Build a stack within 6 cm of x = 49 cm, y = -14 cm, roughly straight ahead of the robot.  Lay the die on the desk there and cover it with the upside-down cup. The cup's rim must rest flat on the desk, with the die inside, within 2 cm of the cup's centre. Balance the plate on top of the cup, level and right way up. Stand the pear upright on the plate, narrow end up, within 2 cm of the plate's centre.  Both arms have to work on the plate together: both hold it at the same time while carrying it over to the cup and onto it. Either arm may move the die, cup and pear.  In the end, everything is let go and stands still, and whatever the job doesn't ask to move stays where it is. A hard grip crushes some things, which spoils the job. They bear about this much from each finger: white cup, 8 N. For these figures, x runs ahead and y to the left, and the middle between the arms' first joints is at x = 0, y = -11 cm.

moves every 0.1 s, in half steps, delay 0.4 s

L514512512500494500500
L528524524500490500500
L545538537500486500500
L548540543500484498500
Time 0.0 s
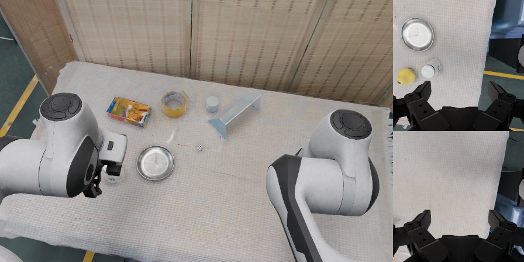C561 R569708321501600500492500400085e559623203 L442708330498600501491501400085e434623213

L548536543500484498500
L548536541500484500500
L548538541500482500500
L550540542500482500500
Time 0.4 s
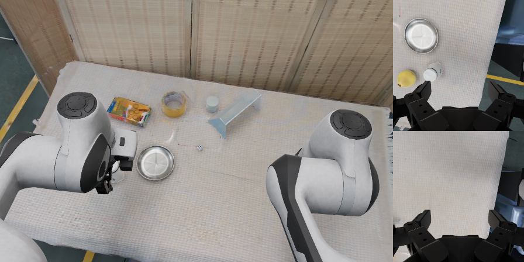C561 R569708321501600500492500400085e559623203 L449714336498600501500501400085e435620220

L529524528498490498500
L531524527500490500460
L536526532500484498460
L550542542500484500464
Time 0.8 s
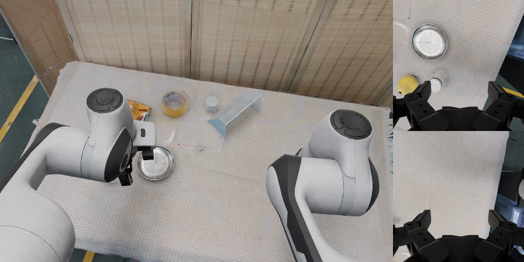C561 R569708321501600500492500400085e559623203 L458722344498600501513501401085e438617233

L532530531498490500473
L527522528500490500483
L531524529500484500492
L550542542500482500500
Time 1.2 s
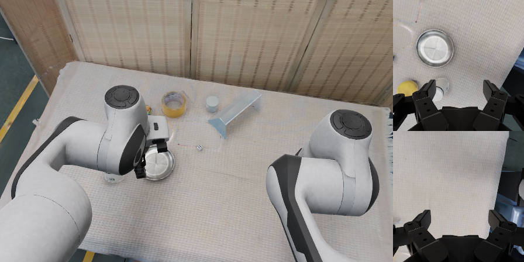C561 R569708321501600500492500400085e559623203 L466728350499600500522501402061e440615243

L532534531500490500500
L527524530500490500500
L531524529500486500500
L550540542500484500500
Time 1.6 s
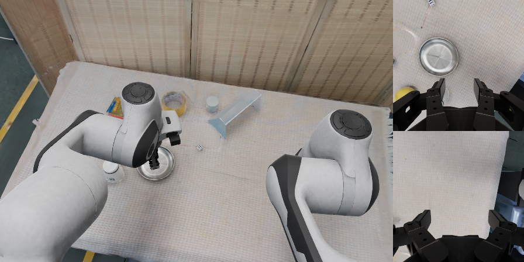C561 R569708321501600500492500400085e559623203 L474734356499600500532500405044e442616254

L550548544500484500500
L544538543500484500500
L539528536500486502500
L541532538500486500500
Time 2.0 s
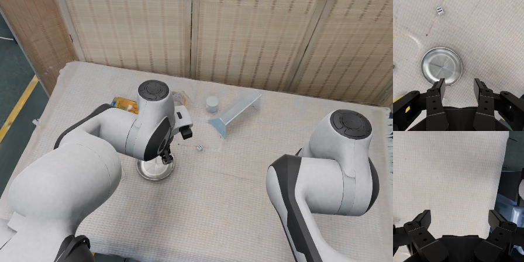C561 R569708321501600500492500400085e559623203 L481741363500600500540500408044e444618266

L543538539500484500500
L532532531500488500500
L534532533500488502500
L537532536500484500500
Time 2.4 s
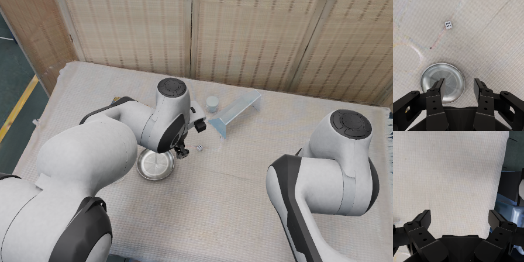C561 R569708321501600500492500400085e559623203 L490747370500600500550501413044e446622280

L529526528500490500500
L527530526498490500500
L525526528500486502500
L536536534500488502500
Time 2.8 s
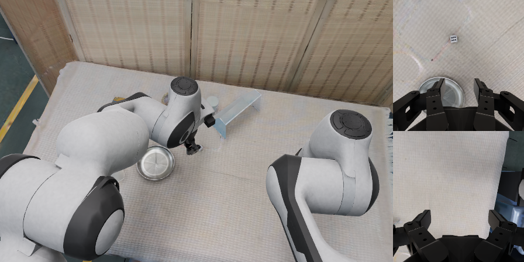C561 R569708321501600500492500400085e559623203 L497754377500600501559500419044e449627289

L533542529500488500500
L515522518500492500500
L509514515
L512518512
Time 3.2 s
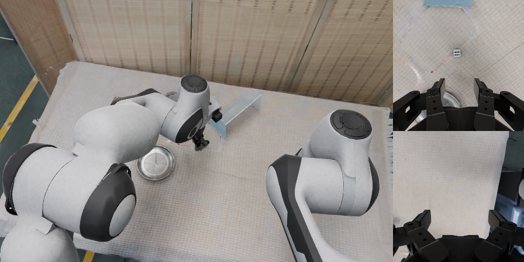C561 R569708321501600500492500400085e559623203 L504760382500600500565500424044e452632296

L514524512
L508522511
L504514510
L505514507
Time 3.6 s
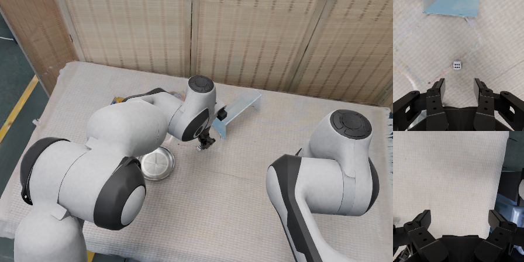C561 R569708321501600500492500400085e559623203 L507764385500600500568500426044e455637301

L507516507
L505514505
L501514506
L501514504
